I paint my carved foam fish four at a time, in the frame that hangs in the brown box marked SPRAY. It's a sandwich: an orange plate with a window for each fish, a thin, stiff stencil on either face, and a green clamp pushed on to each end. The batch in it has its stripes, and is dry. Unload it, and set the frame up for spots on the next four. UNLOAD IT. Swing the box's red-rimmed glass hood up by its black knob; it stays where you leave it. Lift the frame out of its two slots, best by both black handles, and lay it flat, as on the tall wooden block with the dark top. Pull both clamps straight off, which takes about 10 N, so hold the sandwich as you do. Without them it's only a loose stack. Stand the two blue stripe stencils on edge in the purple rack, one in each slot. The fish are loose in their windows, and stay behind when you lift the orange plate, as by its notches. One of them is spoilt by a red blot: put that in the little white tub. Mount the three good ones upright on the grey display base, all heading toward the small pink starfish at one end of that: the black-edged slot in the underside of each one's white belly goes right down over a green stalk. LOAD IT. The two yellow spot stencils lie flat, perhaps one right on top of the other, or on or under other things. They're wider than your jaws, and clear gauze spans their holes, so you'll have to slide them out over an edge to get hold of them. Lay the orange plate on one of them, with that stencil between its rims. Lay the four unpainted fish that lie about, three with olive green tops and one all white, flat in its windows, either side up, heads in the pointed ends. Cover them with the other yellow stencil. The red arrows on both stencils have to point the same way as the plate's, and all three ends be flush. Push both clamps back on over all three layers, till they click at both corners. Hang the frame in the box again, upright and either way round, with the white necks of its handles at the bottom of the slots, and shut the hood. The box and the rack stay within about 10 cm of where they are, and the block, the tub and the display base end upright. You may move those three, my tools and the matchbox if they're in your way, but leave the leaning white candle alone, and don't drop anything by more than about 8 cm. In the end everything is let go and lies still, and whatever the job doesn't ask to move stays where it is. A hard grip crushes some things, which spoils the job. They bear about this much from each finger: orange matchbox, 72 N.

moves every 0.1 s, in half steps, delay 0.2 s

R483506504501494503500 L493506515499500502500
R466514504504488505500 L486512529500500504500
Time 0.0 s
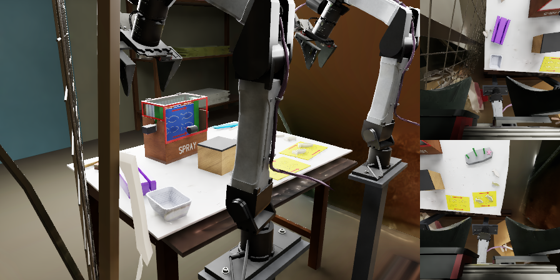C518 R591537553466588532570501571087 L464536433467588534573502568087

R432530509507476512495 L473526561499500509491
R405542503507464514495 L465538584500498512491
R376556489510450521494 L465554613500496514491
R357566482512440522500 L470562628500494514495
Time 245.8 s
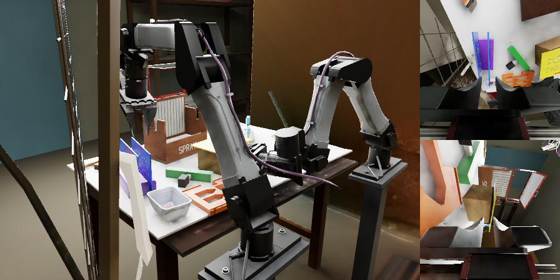C518 R520592487417512555483402496024 L453573472488596524591501541039

R579478537453466470500 L569484490514584519511
R561492527431466470500 L580500487514594519516
R529492514414466471500 L585512486514598519510
R532490509401474472506 L600536486514600516516
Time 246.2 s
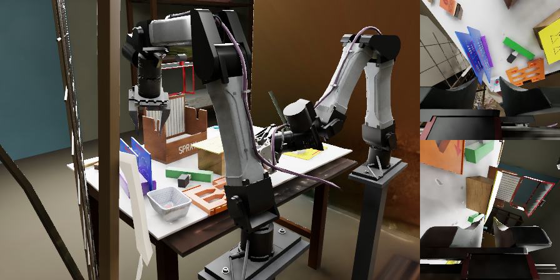C518 R533587494417540539458409505024 L462571469489593534599509508059

R546488499396478469506 L612554489514602511511
R562490521400494471506 L626574489513596501516
R573498549407508471500 L634586489513592491510
R579516577423520472500 L638592485509582482509
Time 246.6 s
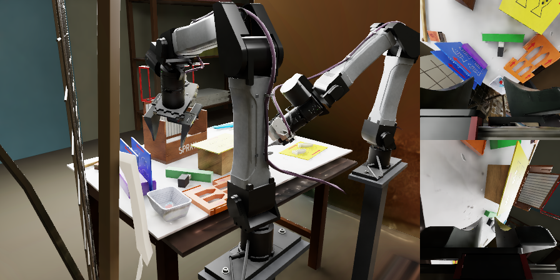C518 R544589503432572511436434540030 L477579465500591542591518462079

R577522588434526477500 L642592480507574474500
R578524593444530483505 L628580478507560474500
R579526599451530487505 L615568477509550475500
R579524584456528495500 L581554486509536479500
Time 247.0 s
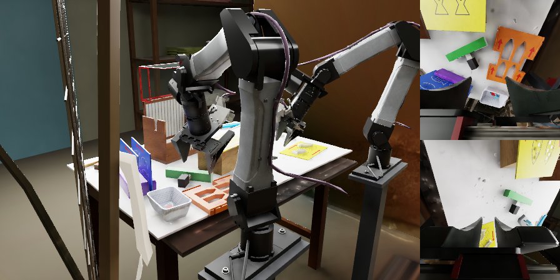C518 R562596521450587495439469573033 L497595460523590537572510432087

R573516571461526501500 L553546491508524484500
R544514543473514509500 L532528499508514488500
R517518525484506511500 L528520497502510489500
R498512506492498512500 L523512498501508491500
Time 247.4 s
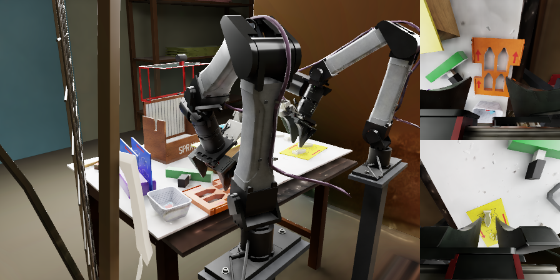C518 R577602534456589486454491588035 L505602458532587537564508424087

R496506500496498509500 L522510500501508491500
R499502494496498507500 L520510499501508491500
R504504493495500504500 L520510499501506491500
R505504496 L517510499500506493500
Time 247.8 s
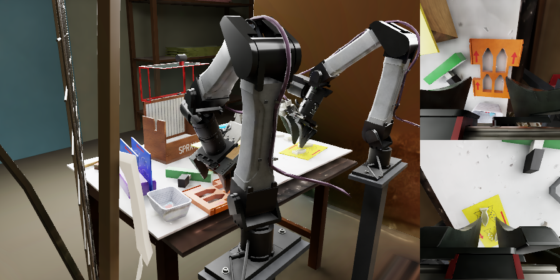C518 R577603536453587484455492589035 L506603458533587537563508423087

R505504496 L513508499499504494500
R504504493 L506506499
R503502495
hold
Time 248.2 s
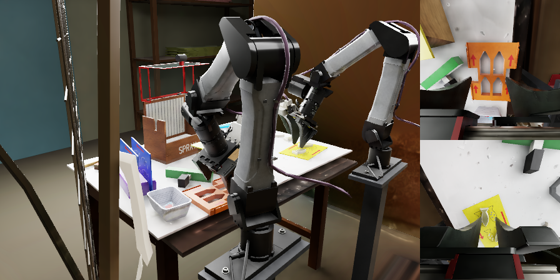C518 R578603536452586482455493589035 L508604458537586536561506421087

hold
hold
hold
R500500500500498500500 L498502499
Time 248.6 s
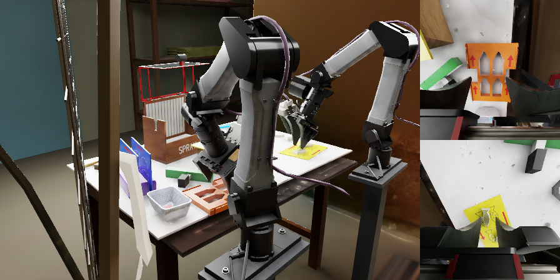C518 R578604535452586482455494589035 L508604458537586536561506421087

R502502501500494500500 L501506498498498499500
R502504501498492499500 L502508497
R503508499499490497500 L502508497496498500500
R504512498496492495500 L502508497494498498500
R504512498496492495500 L502510497494498498500
R503512499494494494500 L502510497494498498500
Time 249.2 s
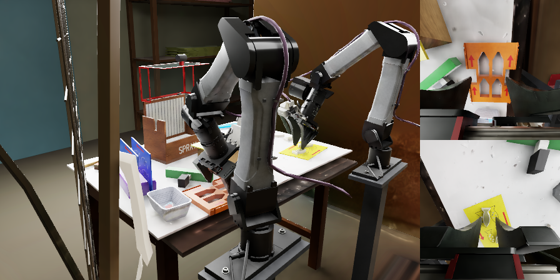C518 R578605535452586480452494587035 L508606458538586535561505421087

R501510498496494495500 L502510497494498498500
R499508502496496495500 L502508497
R498504503 L501508498496498500500
R496504502497498498500 L501506498496498500500
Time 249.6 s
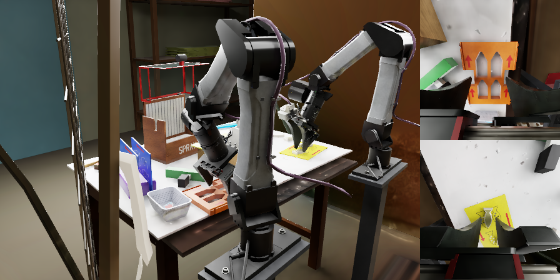C518 R579607534455586477449497586035 L509607457539586532561502421087

R496504502497498498500 L502508497494498498500
R496502502 L501504498
R497500505
R494496506
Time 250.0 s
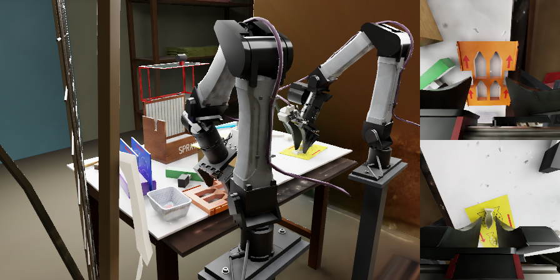C518 R580608534457586475449499586035 L509609456540587530561500421087

R494496506
R494496506
R494496506
R493494507
R494494506 L497496501
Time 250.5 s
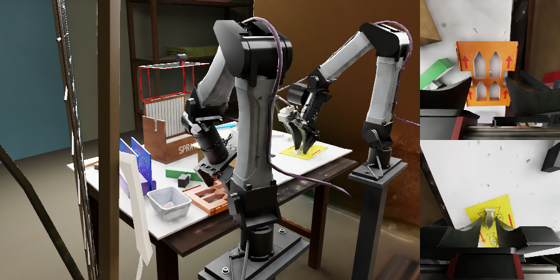C518 R580608534457587474449500586035 L509609456540587530561499421087

R496498502 L496496502
R500500500 L496496502
L495496504
L495496504
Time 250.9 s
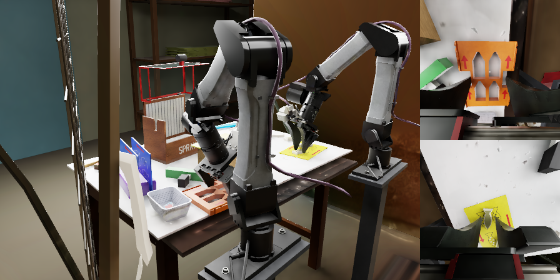C518 R579608535457586474448500586035 L509609456540587530562499421087

L495496504
L496498502
hold
hold
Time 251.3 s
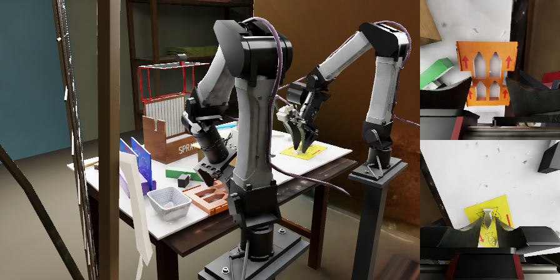C518 R579608535457586474448500586035 L509609456540587530562499421087

hold
L499500502502500501474
L499500502500500500474
L500500500500500500485
L500500500500500500485
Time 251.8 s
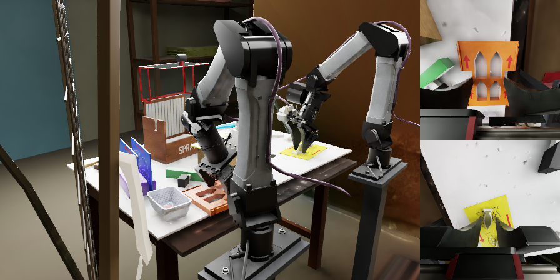C518 R579608535457586474448500586035 L509609456539587530562499421076

L500500500500500500485
L498492503504500500490
L498484506508500503490
L495470511514500504490
L495458516519500507490
L515438510518504509490
L535428501512506510490
L558402502509508508490
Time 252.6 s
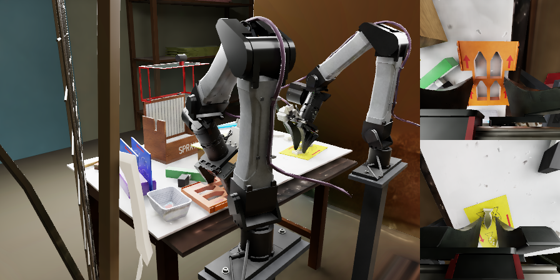C518 R579608535457586474448500586035 L508606457538586533562504421076

L565378513511504509490
L541372565511494505490
L517378606509484501490
L488412640502476497490
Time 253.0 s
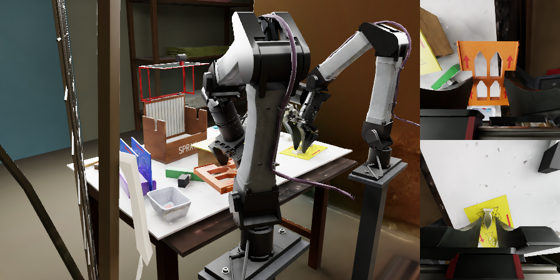C518 R579608535457586474448500586035 L519588459536587533556509417076

L477444647497474493490
L470472650495474492490
L468484653497474491490
L470500635499476490490
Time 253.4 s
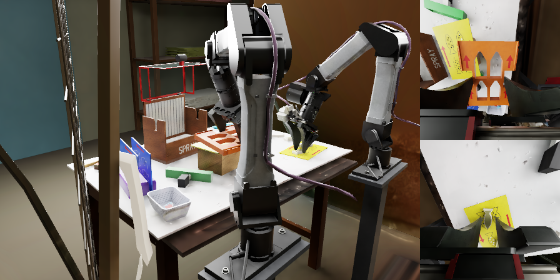C518 R579608535457586474448500586035 L516576484533586538565508424076

L472514617499480490490
L480528568500484493490
L484536535500490496490
L491520511500494496490
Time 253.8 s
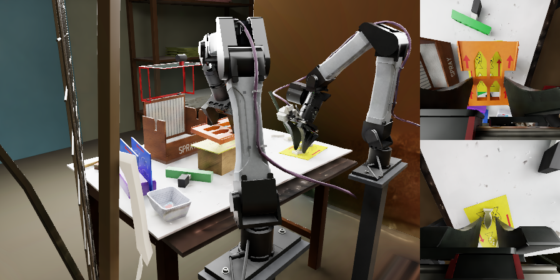C518 R579608535457586474448500586035 L513579504533586539571505430076

L493514500
L493514496
L493514496
L493514496
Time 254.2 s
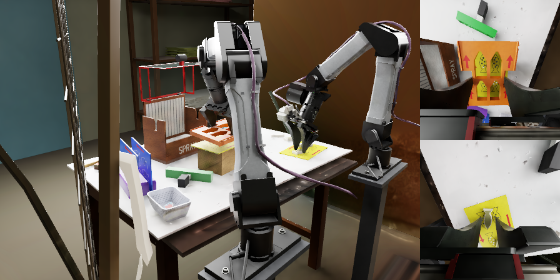C518 R579608535457586474448500586035 L512580507533585541573505432076

L495514497
L498514496
L501510498
L503504499
hold
